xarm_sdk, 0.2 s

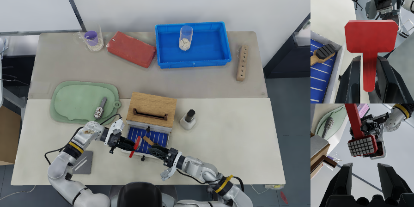R 217 -25 189, 42 90 -12, -43 32 84, 31. L 228 48 159, -31 -92 -24, -80 12 59, 16. Camera 56 -44 1085, 35 1 -94, 1 -100 -1
right.set_servo_cartesian([217.1, -25.1, 188.9, 98.3, 31.5, 159.1])
right.set_gripper_position(321)
left.set_servo_cartesian([227.9, 47.7, 158.9, 111.8, -50.5, -35.9])
left.set_gripper_position(164)

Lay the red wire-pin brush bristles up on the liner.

right.set_servo_cartesian([218.5, -25.7, 189.0, 98.4, 31.5, 159.0])
right.set_gripper_position(331)
left.set_servo_cartesian([240.2, 42.3, 179.1, 95.0, -47.8, -18.1])
left.set_gripper_position(0)
